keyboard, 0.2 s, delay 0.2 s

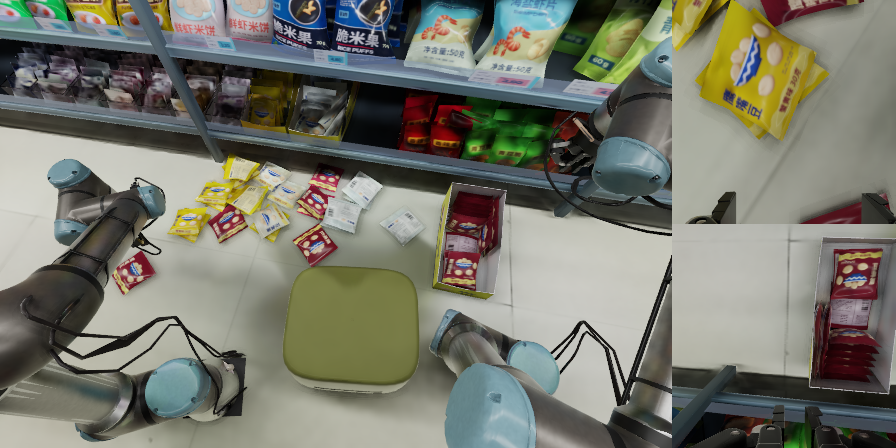R 476 572 432, 18 96 22, -97 14 20, 18. L -611 905 455, 3 100 1, 35 0 -94, 88. Camera 1003, -2 89 46, 100 2 0

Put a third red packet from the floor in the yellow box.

L> a15 f3 s27 q4 x1
